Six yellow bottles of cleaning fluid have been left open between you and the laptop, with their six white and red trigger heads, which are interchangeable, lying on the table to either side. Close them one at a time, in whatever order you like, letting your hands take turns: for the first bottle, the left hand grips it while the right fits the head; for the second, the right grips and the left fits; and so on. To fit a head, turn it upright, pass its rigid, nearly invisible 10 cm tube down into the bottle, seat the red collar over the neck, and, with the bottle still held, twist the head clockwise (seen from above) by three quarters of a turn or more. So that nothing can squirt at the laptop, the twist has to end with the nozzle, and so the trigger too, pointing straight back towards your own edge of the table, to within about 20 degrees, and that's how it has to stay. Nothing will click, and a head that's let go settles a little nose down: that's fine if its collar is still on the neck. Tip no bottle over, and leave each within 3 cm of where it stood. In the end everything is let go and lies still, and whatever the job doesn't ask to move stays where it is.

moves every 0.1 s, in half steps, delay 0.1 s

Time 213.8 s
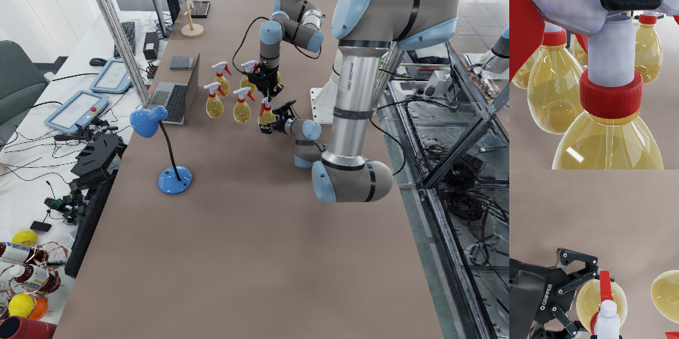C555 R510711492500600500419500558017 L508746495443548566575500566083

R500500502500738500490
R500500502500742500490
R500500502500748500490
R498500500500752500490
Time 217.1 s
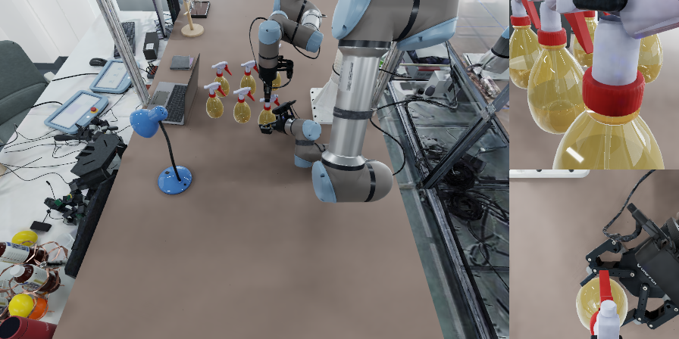C555 R510711492500600500497500400017 L508746495443549566575500566088

hold
hold
hold
R500500500500500500532 L502496498
R500500500500500500532 L505494493
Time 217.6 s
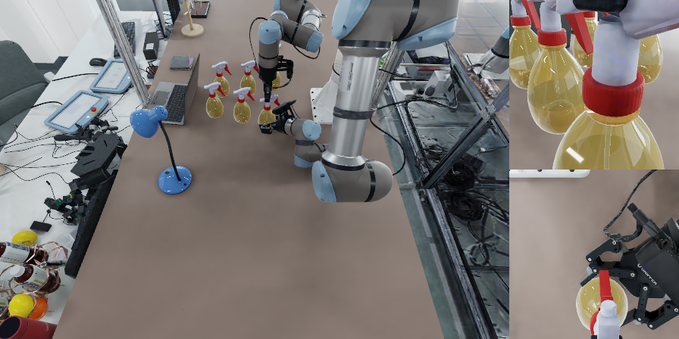C555 R510711492500600500497500400017 L508746495443548566575500566088

R500500500500500500532 L509488491
R500500500500500500532 L511486487
R500500500500500500529 L513482485
R500500500500500500513 L515480483
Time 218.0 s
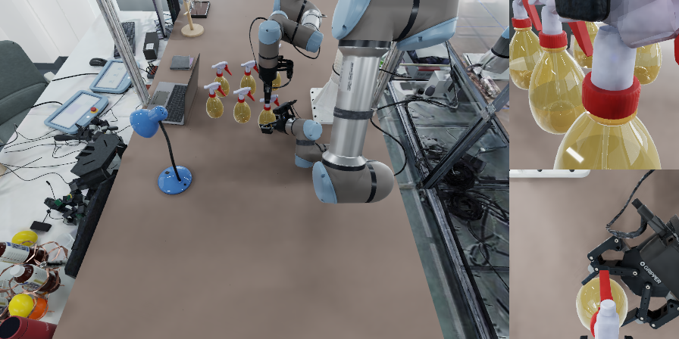C555 R510711492500600500497500400043 L509745495443548566575500566088

L516480480
L516478480
R500466500 L529460465
R500432500 L542442452
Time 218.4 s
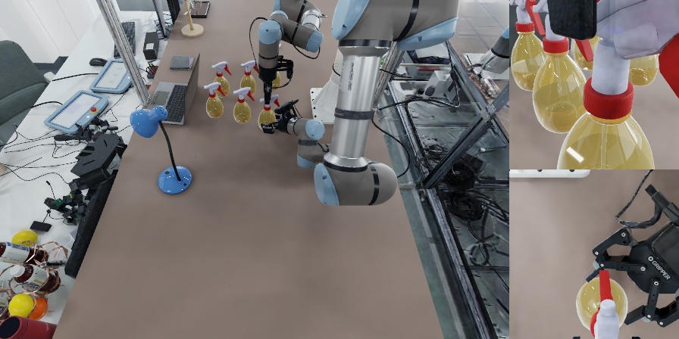C555 R510711492500600500497500400049 L511742492443548566575500566088

R500400500 L555426439
R500374496 L562416428
R500364498 L566410424
R500360498 L567408422
